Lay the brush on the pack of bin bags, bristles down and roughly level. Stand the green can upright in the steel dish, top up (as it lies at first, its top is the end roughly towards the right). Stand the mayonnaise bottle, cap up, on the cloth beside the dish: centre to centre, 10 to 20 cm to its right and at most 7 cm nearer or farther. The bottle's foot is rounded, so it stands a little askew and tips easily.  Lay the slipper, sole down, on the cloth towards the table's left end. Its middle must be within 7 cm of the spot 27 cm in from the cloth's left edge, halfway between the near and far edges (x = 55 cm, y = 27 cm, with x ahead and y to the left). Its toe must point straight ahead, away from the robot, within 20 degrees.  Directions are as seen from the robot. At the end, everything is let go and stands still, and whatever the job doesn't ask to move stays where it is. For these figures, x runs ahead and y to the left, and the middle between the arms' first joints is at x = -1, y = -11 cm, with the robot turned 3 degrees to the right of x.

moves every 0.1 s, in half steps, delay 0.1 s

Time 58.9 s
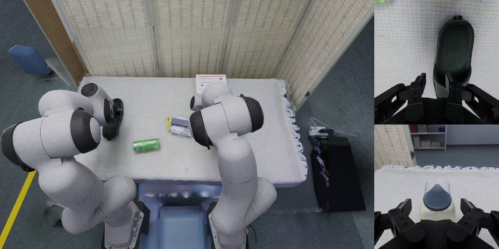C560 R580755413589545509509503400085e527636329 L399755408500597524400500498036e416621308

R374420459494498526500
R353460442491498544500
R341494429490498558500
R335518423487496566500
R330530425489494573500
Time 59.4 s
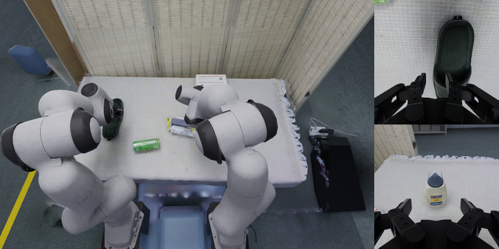C560 R555744408578562509509504400085e531627316 L399755408500597524400500498036e416621308

R329536427488494575500
R330534429490494575500
R329532431491494574500
R329532433491494574500
R330530436491494574500
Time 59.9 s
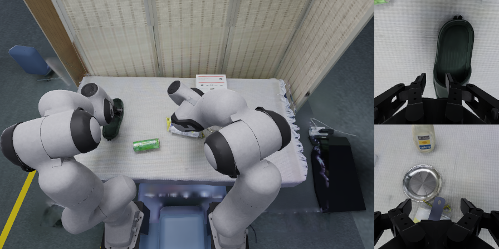C560 R522749396543590505510501400085e536622306 L399755408500597524400500498036e416621308

R329530437491494574500
R332528441493494572500
R333528443493494572500
R335528444494494571500
R336528447495494569500
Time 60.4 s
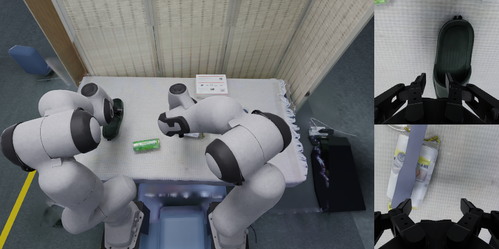C560 R487754384496600498512498401085e535621303 L399755408500597524400500498036e416621308

R350530454495496562500
R364534464497496557500
R417532487500498534500
R460526508503500519500
R489520523504502506500
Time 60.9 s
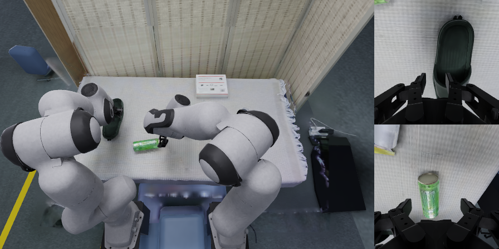C560 R461756372460591491516497401085e530622304 L399755408500597524400500498036e416621308

R498514527505502504500
R499514523
R499514519
R499514514
R498512510
